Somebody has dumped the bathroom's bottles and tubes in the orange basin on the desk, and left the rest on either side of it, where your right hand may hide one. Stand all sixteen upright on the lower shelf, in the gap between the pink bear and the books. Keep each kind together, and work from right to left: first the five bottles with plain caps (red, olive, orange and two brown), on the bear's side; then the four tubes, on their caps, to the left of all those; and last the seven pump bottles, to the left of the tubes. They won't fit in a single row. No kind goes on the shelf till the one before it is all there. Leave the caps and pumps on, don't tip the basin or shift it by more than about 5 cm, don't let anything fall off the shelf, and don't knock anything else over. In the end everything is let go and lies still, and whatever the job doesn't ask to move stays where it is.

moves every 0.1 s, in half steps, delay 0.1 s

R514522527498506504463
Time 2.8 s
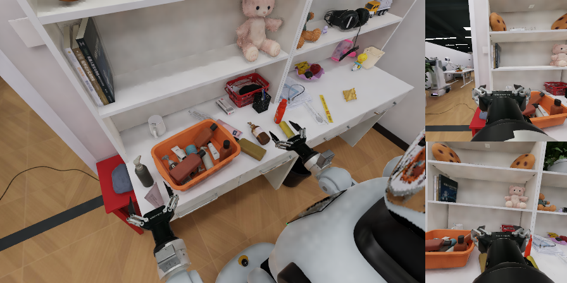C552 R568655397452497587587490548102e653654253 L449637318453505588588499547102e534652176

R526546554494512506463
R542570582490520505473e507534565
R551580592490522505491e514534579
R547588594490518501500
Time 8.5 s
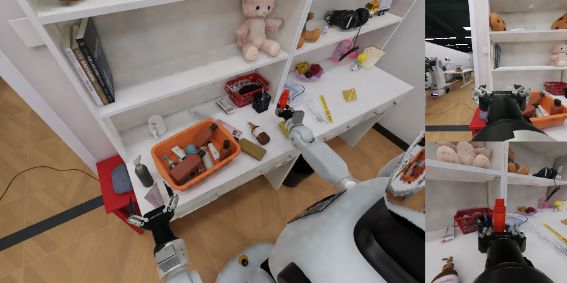C552 R596690471497521598600502503038e636673312 L449637318453505588588499547102e534652176

R397400488501494512490
R397396484499494510490
R395394480501490510490
R395392478501488510490e473496538
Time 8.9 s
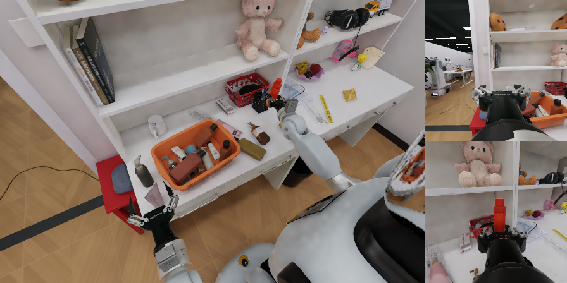C552 R578671469493521597600508506038e628674317 L449637318453505588588499547102e534652176

R402394476502488506490e482490547
R404388474504486502490
R412386475504486500490
R410388471504484500490e477480560
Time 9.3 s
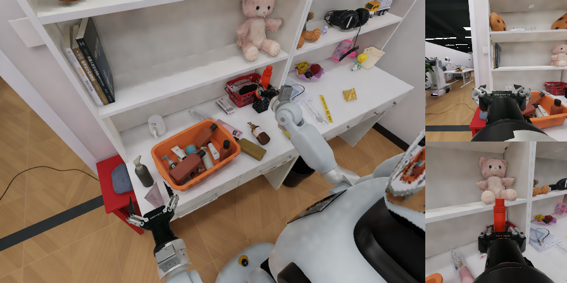C552 R560651464484521597599511514038e623672325 L449637318453505588588499547102e534652176

R404388466502482500490e481474569
R410386469504482496490
R414382475506484494490
R415386479507482487490e545390640
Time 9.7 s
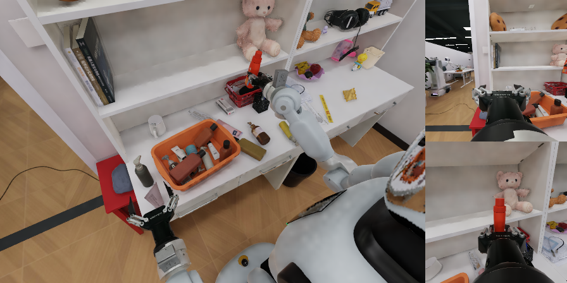C552 R542630458473521594596511525038e621665340 L449637318453505588588499547102e534652176

R418404518505484482490e524378634
R425420554505488482490
R440466598503496488490
R450494620e469424562
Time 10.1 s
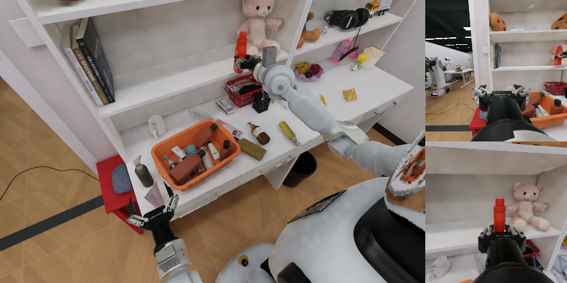C552 R526613463465521591594501535038e624645363 L449637318453505588588499547102e534652176

R458518631e464428553
R458516631
R464512626
R453514607
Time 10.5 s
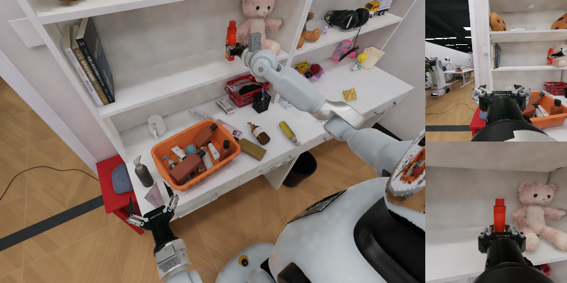C552 R518614488466520592594500535038e616631373 L449637318453505588588499547102e534652176

R459512587
R466510576e444448520
R470512556e455454514
R472510544
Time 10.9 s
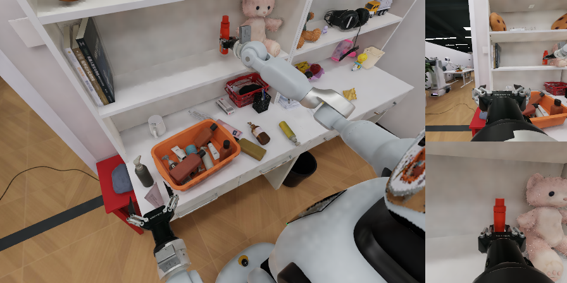C552 R512615506466521592594500534038e605622378 L449637318453505588588499547102e534652176

R476516530
R478518522
R481518509
R484516499
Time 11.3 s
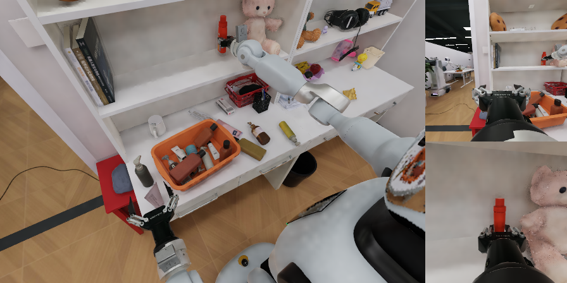C552 R510618513467521592594500534038e599618379 L449637318453505588588499547102e534652176

R483512493
R483514493
R483508493
R483504493
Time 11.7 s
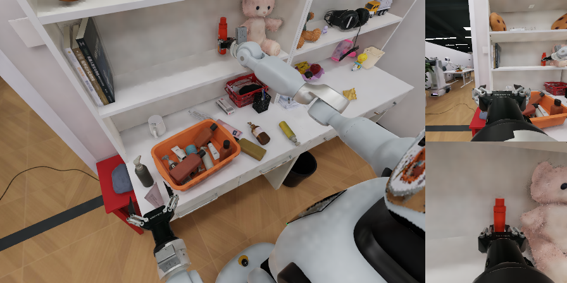C552 R510620513467521592594500534038e599618379 L449637318453505588588499547102e534652176

R483502493
R483502493
R483502493
R486502495
R494500498
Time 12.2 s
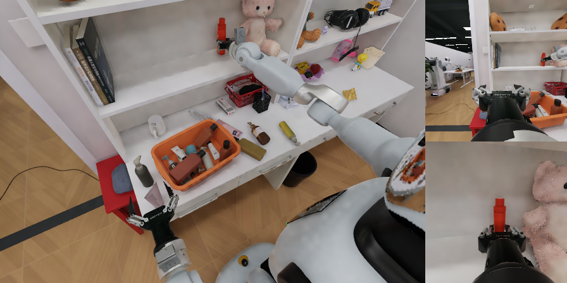C552 R508621512466521592594500534038e598619378 L449637318453505588588499547102e534652176

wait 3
R498500500
R498502500
R498502500500500500517
R500502500500500500517
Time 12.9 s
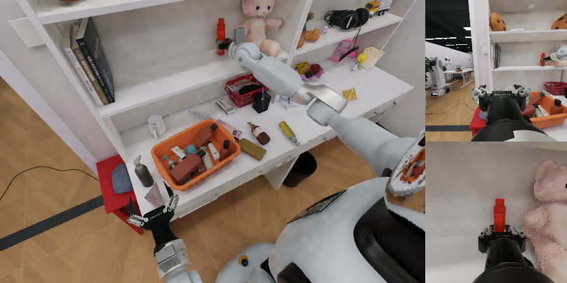C552 R508621512466521592594500535039e598619378 L449637318453505588588499547102e534652176

R502502500500500500515
R502506500498500500505
R502506500
R502506500
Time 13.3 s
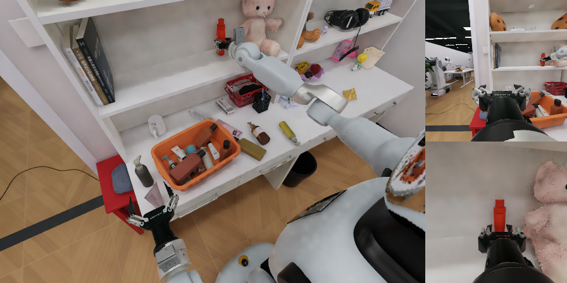C552 R508620512466521592594500535054e598619378 L449637318453505588588499547102e534652176

R502504500
R510500479
R517496457
R533492432
R545492417
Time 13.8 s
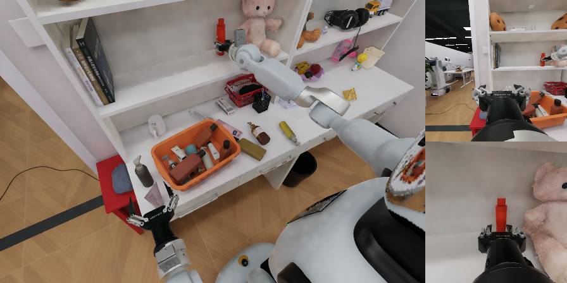C552 R508621505466522591594500535054e603622377 L449637318453505588588499547102e534652176

R547492393
R550490378
R552488370
R552486370e596520474
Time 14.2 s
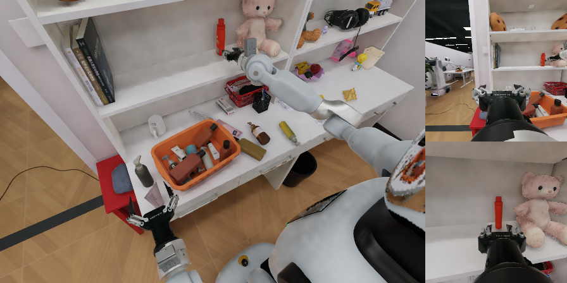C552 R518620484467523592594500534054e619632373 L449637318453505588588499547102e534652176

R542492369504494500540e598506474
R536498368506490496540
R489536381509468489531
R448560398511450483512
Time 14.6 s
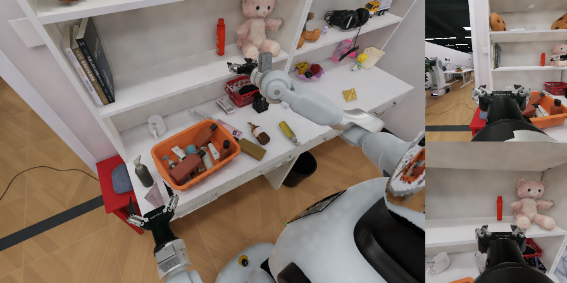C552 R523620458460520589591499541088e636634367 L449637318453505588588499547102e534652176

R438586419506446476500
R432590424502444476500e548456500
R435588433500446480500e532458507
R441588439497448482500
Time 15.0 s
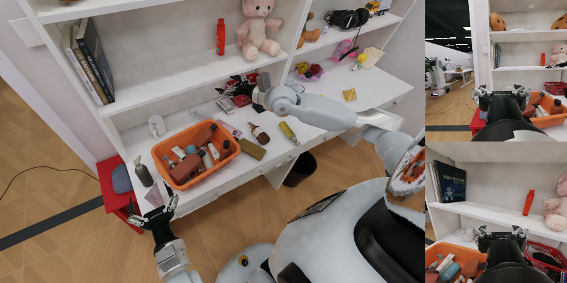C552 R506636438430525566565486574095e647630365 L449637318453505588588499547102e534652176

R441592435495448482500
R445592435495448482500
R445590431493446481500
R440590423493446481500
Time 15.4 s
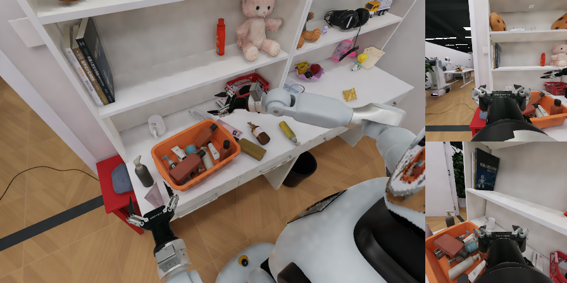C552 R492654421413537533528483594095e645626368 L449637318453505588588499547102e534652176

R444588419494444479500
R447590414496442476500
R452586418500440472500
R455584412501436468500
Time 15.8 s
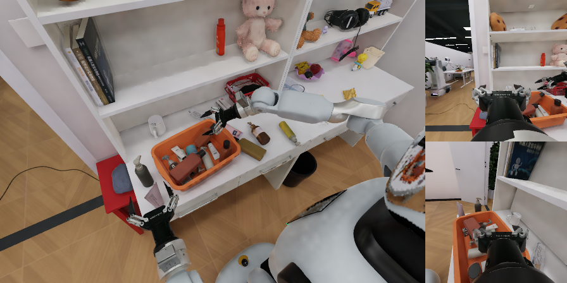C552 R481673401415551493483486598095e630624374 L449637318453505588588499547102e534652176

R462576419507436464500
R468570425511438461500e344472514
R477556436515444461500e347468502
R478544442515450463500
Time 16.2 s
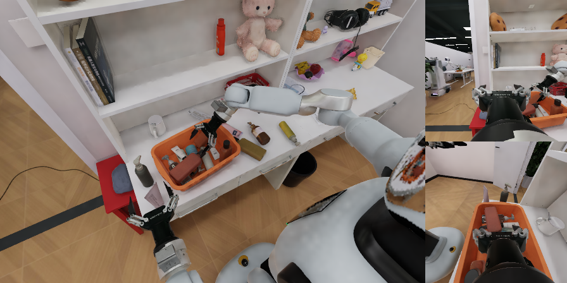C552 R476689382443572461438493578095e604618379 L449637318453505588588499547102e534652176

R490524475512472479500
R492506499504494494500
R505504512
R505504508
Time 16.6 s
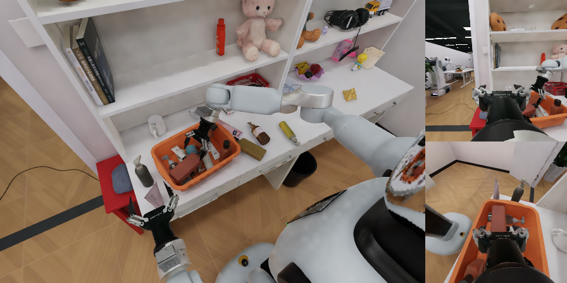C552 R474693376459580457425497566095e588614378 L449637318453505588588499547102e534652176

R504502506
R504502506
R504502506
R504502504
R504502504
R504500504
R502500502
hold
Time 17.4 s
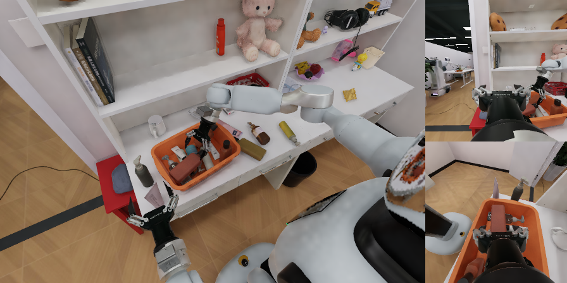C552 R475693377459581457425498566095e588614378 L449637318453505588588499547102e534652176

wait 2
R491520489
R481538480496500500500
R478546470
R473540466
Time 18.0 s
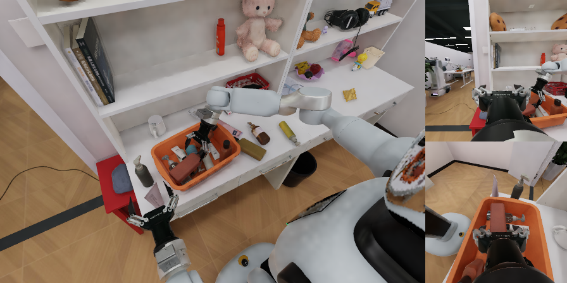C552 R474698376459580457426498567095e587616377 L449637318453505588588499547102e534652176

R474532470
R478530472
R480526472
R480524474
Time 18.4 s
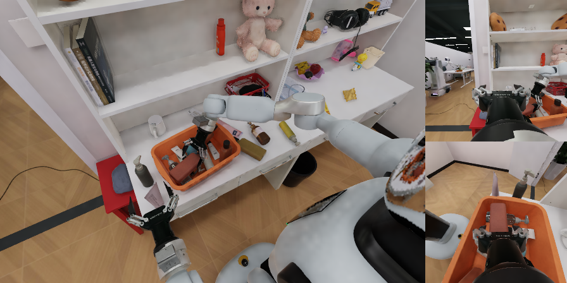C552 R470704372459580456426499567095e583620374 L449637318453505588588499547102e534652176

R482522476
R482520478
R487512483500500500460
R489502485500498500460
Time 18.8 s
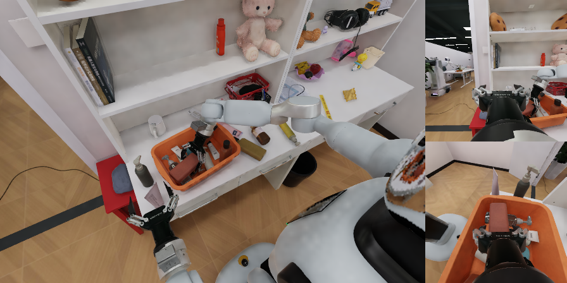C552 R468708370459580457426499568090e580622373 L449637318453505588588499547102e534652176

R493498487498498502460
R493498489500498502460
R493498489500498500460
R495498490500498500460
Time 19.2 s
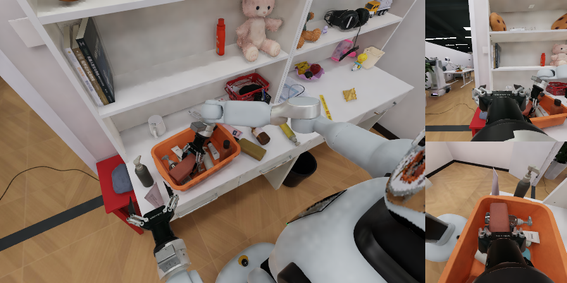C552 R468708370459580456426499567070e580622373 L449637318453505588588499547102e534652176

R495482492
R495466492
R494446494
R494432498
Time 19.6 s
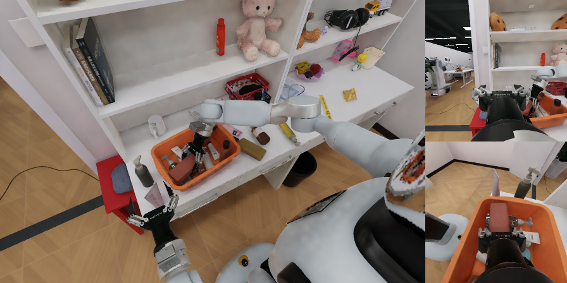C552 R468706368460581456426500567070e580621373 L449637318453505588588499547102e534652176

R494420504
R497416508
R499442510
R499472510
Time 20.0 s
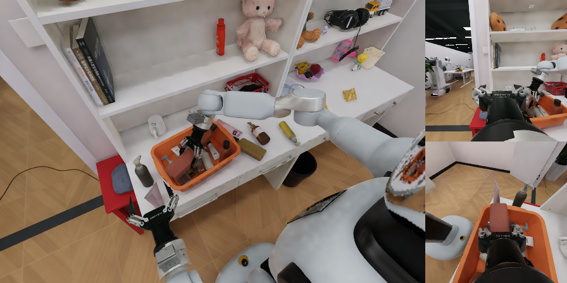C552 R467693367460580456425499566070e582616375 L449637318453505588588499547102e534652176

R502494506
R502494506
R503494508
R501494508
R502494506
R500494504
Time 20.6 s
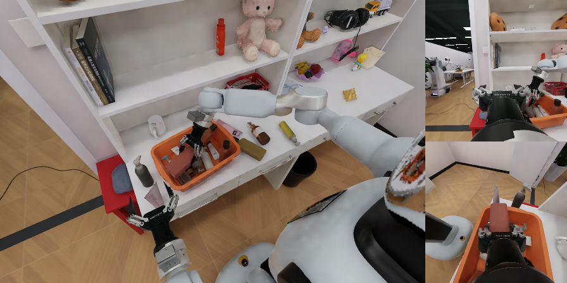C552 R467692368460580456425499567070e583615376 L449637318453505588588499547102e534652176

R500496504
hold
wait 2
R514474523516490497490
R529448544535478495490
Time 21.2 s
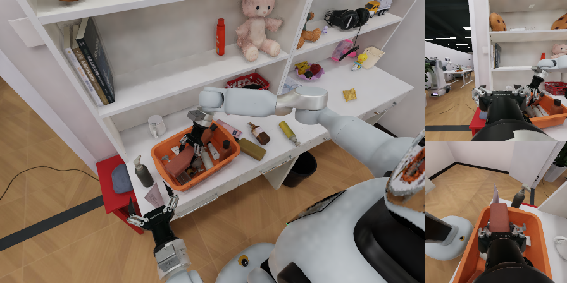C552 R468691369460581457425498566070e583612377 L449637318453505588588499547102e534652176

R537416569551472492490
R544408576557470488490
R550402582557472486490
R554400584557476484490
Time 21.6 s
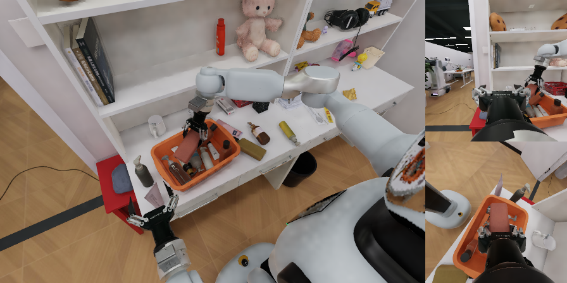C552 R476675384472594481413484547070e585595380 L449637318453505588588499547102e534652176

R555400587555480484490
R555402587553482484490e519386489
R555402589553484484490e519388483
R559400593554488482490
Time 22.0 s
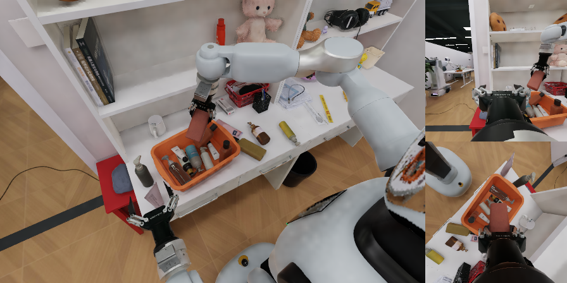C552 R487655402483597515406480527070e588575379 L449637318453505588588499547102e534652176

R559402591552490482490
R559404591552492482490
R561406591550492482490e522416470
R561406591548494482490e523416466
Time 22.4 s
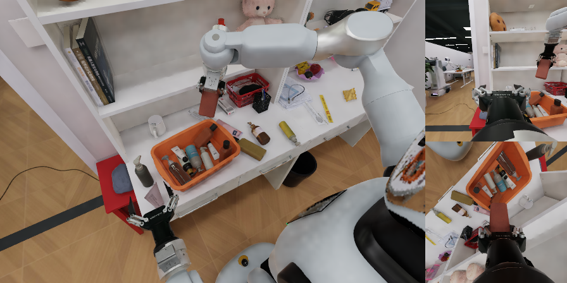C552 R498634420493587548402485513070e592558375 L449637318453505588588499547102e534652176

R562406601550496482490
R556410601548494482490
R553428611540494481490
R551440622535496483490e505476486
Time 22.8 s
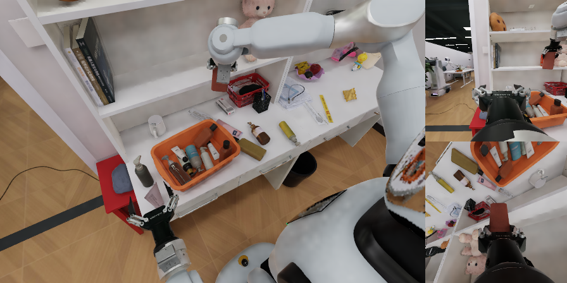C552 R509616440499568574400494504070e596547370 L449637318453505588588499547102e534652176

R535474637521500490490e490502499
R521494644508502495490
R507506639
R504508633
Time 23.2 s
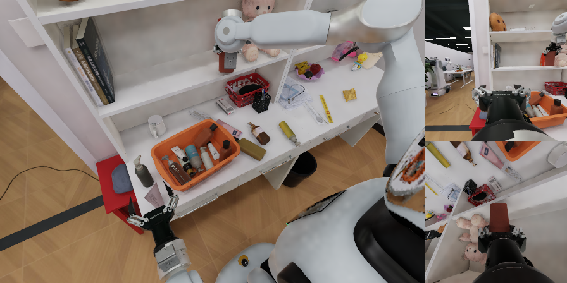C552 R515611467502560580400500502070e595548371 L449637318453505588588499547102e534652176

R501504612
R503502594e461556517
R500502572e467550513
R495508558
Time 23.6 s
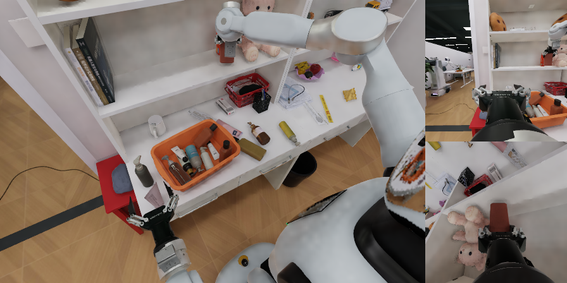C552 R517613488503559581400500503070e588558374 L449637318453505588588499547102e534652176

R491510541
R493510534
R493512517
R496512506
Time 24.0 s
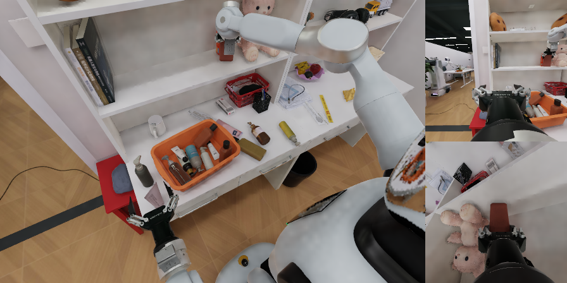C552 R517616496502559580400499503070e584563375 L449637318453505588588499547102e534652176

R492510499
R492512499
R492512499e500516506
R492512497e500514504
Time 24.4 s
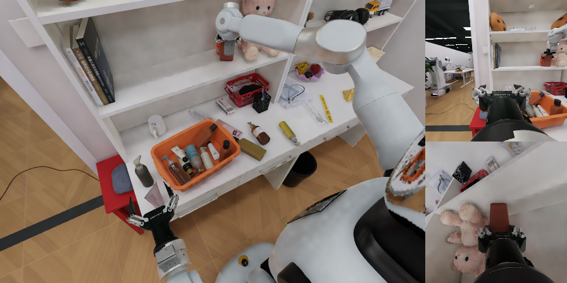C552 R517616496503558581400500504070e583564375 L449637318453505588588499547102e534652176

R494512496
R500512500
R500512500
R500512500
R500510500
R500510500
R500510498500500500517
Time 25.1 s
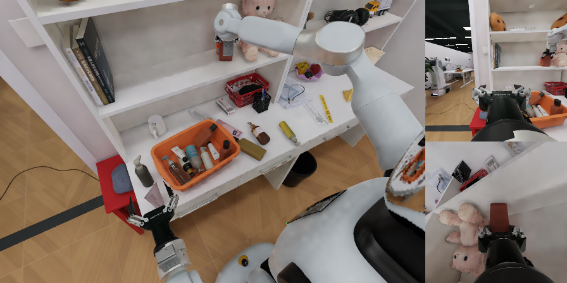C552 R516616496503558582400500503070e583566375 L449637318453505588588499547102e534652176

R500510498500500500517
R500510498500500498515
R504498502500500500505
R502494502
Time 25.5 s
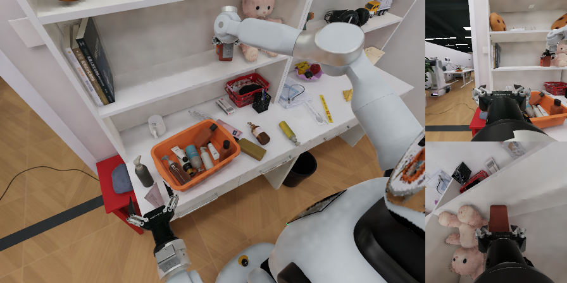C552 R516618496502558581400500503085e583566376 L449637318453505588588499547102e534652176

R502496502
R502496502
R502496478
R500494454
R492496421
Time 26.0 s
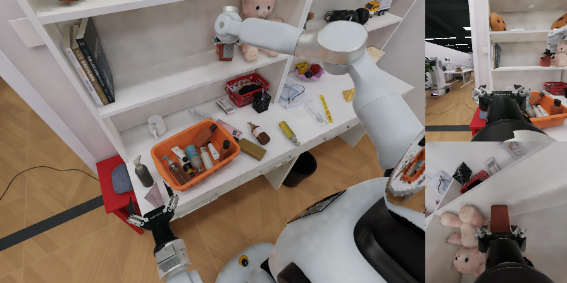C552 R517617493503558581400500504085e586564376 L449637318453505588588499547102e534652176

R487498405
R487498385
R488498371e544472497
R487498361500496498510e537470493
